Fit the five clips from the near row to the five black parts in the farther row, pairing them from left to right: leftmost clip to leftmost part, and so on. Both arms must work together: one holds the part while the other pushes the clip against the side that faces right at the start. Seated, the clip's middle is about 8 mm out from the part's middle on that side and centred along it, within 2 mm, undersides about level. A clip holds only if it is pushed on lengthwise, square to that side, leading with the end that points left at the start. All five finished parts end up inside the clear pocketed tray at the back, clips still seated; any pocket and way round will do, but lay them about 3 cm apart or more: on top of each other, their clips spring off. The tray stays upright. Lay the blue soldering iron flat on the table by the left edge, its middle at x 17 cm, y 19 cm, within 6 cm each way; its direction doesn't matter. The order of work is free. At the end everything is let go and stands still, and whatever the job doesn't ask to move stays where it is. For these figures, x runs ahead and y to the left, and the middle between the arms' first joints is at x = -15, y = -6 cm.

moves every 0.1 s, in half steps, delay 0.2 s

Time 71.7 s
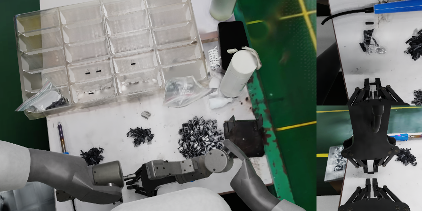C575 R477774269410538481480501598005e589725226 L471776267500600500479500598013e409658266

R496496500
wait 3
R496498498
R494496496
R492498497
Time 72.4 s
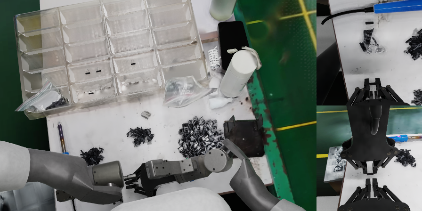C575 R476774269409538481480501598005e589725226 L471775267500600500479500598013e408658266

R492498497
R492500497
R490500499
R490500499
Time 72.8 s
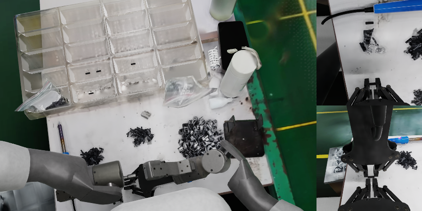C575 R474774268409538481480501598005e588725226 L471775267500600500479500598013e408658266

R490500499
R494500500
hold
hold
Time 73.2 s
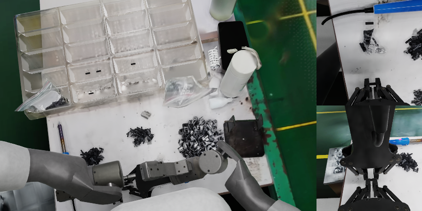C575 R473774268409538481480501598005e587725226 L471775267500600500479500598013e408658266

hold
R502500500500500500514
R504500500502500500507
R506500500500500500506
R508500499
R514500501
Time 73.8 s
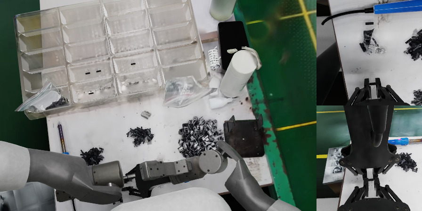C575 R473774268409538481480500598012e588725226 L471776267500600500479500598013e408658266

R522502502
R516502501
R508502499
R504500500
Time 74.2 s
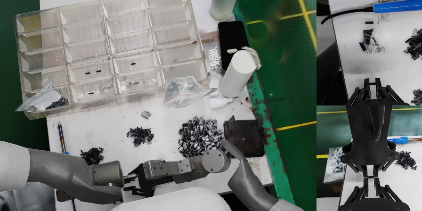C575 R476774268409538481480500598012e588725226 L471775267500600500479500598013e408658266

R504500500
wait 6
R514494501 L495496518500490500490
R526486502 L493490535500478500490
R542480503 L487484567502460500490
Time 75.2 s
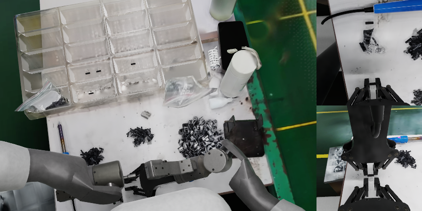C575 R477773268409538481480501598012e590724225 L471775267500600499477501597013e408658266

R552474502 L485480587504446500490
R558472503 L482476600506442500490
R558472503 L482476598504442498490
R546478504 L482476598506442498490
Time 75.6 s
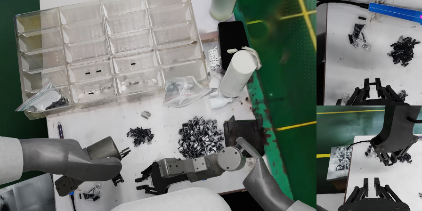C575 R488767269409537481480501598012e598720223 L468771284500600499440501580013e406658264

R536484503 L480476600506442500490
R518492501 L481478596504442500490e515484513
R506500500 L482478598506442502490
L477480594506444502490
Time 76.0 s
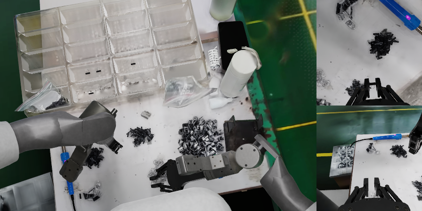C575 R494764270409538481480501598012e603717222 L465767300502600501415501552013e406656264

Re511494507 L479482588504446500490
Re511494509 L477486594504444500490
L478488602504444500490
L477500592504444502490
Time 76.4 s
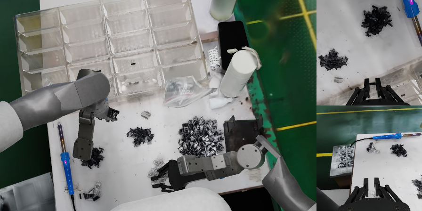C575 R495764269409538481480501598012e604717223 L461763318501600503401500513013e411656268

L480510580504446502490
L486540551502470500490
L490562531502492500490
L493562509
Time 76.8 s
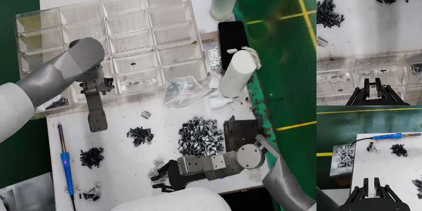C575 R495764269409538481480501598012e604716223 L458767334500600506402501480013e418661272

L494552502
L496536500
L496526498
L494514500500498502514
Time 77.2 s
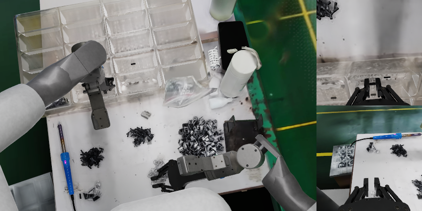C575 R494764270409538481480501598012e604717223 L458776335500600505402501480013e421666274

L494506502500498502509e498512498
L496502502500498500506e498510498
hold
L496500500
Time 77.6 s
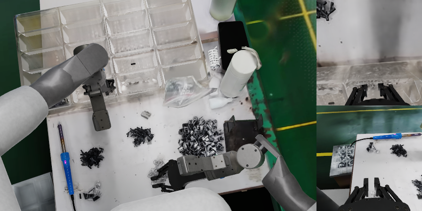C575 R494764270409538481480501598012e604717223 L458778335499600505402500480022e421668274

hold
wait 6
L500488500
L500476500
L498446500
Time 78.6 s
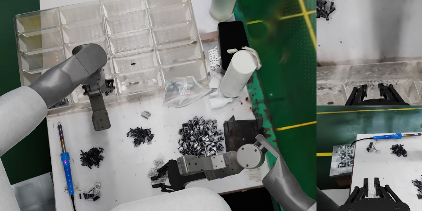C575 R494764270409538481480501598012e604717223 L457777335499600505402500479022e420666273

L500424500
L499420514
L496426524
L494450525
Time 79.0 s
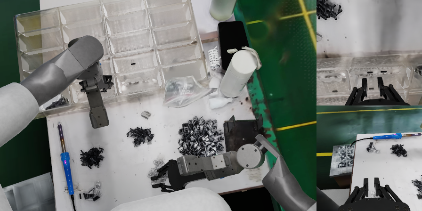C575 R494764270409538481480501598012e604717223 L457763335500600504402501479022e418661273

L494468525
L497486512
L498494506
hold
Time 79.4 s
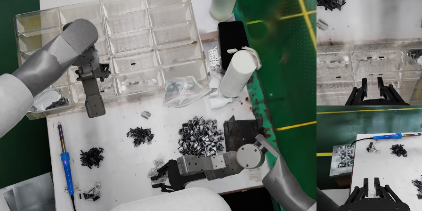C575 R494764270409538481480501598012e604717223 L456757339500600505402501479022e418658273

hold
hold
hold
hold
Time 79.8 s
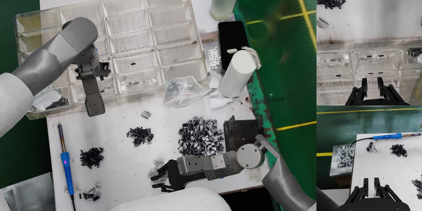C575 R494764270409538481480501598012e604717223 L456757339499600505402501479022e418657273

hold
hold
hold
hold
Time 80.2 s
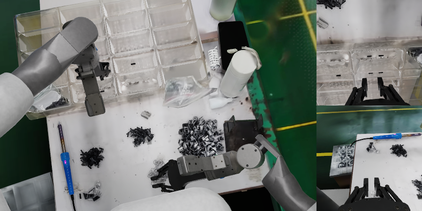C575 R494764270409538481480501598012e604717223 L456757339499600505402501479022e418657273

hold
hold
hold
hold
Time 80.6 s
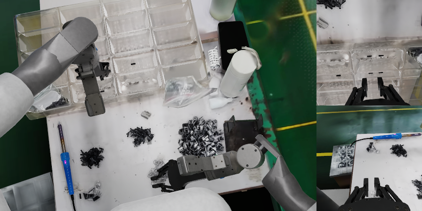C575 R494764270409538481480501598012e604717223 L456757339499600505402500479022e418657273

done
